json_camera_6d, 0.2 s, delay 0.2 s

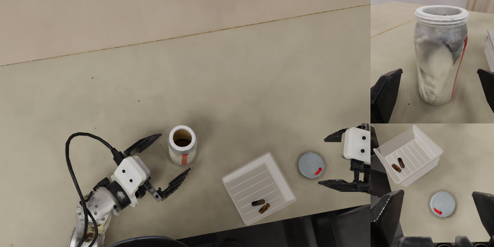R 242 65 889, -70 9 71, 17 -94 29, 71. L -25 58 946, 76 -56 34, 64 74 -21, 77. Camera 981, 0 -28 -96
{"right": {"position": [0.242, 0.065, 0.889], "rotation": [-0.694, -0.324, -0.644, 0.172, -0.942, 0.288], "gripper": 0.071}, "left": {"position": [-0.025, 0.058, 0.946], "rotation": [0.128, -0.378, -0.917, 0.640, 0.738, -0.215], "gripper": 0.077}}

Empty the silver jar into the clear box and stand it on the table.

{"right": {"position": [0.242, 0.065, 0.889], "rotation": [-0.693, -0.324, -0.644, 0.172, -0.942, 0.289], "gripper": 0.072}, "left": {"position": [-0.049, 0.069, 0.919], "rotation": [0.125, -0.380, -0.916, 0.643, 0.735, -0.217], "gripper": 0.077}}
